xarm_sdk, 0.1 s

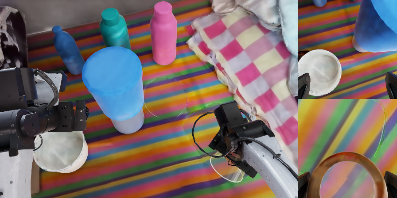R 233 -194 91, 13 -16 -98, -64 -77 4, 96. L 273 255 307, 53 -5 -84, -1 -100 5, 98. Camera 1 0 880, 47 8 -88, 3 -100 -7
right.set_servo_cartesian([233.0, -194.5, 91.0, 177.5, -11.8, -39.2])
right.set_gripper_position(835)
left.set_servo_cartesian([273.1, 255.1, 307.4, 176.5, -32.2, 1.3])
left.set_gripper_position(850)

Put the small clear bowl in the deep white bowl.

right.set_servo_cartesian([242.9, -174.6, 98.6, 179.6, -5.0, -39.7])
right.set_gripper_position(791)
left.set_servo_cartesian([258.5, 215.8, 291.8, 165.5, -34.6, 7.8])
